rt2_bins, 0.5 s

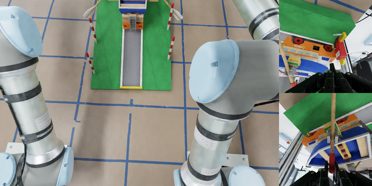R 768 -40 291, 37 51 -78, -89 44 -13, 17. L 841 188 253, 27 -68 -68, 95 32 5, 0. Camera -4 -44 900, 39 1 -92, 5 -100 1

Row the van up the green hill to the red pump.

0 128 128 128 128 128 128 203 144 135 111 121 130 123 254
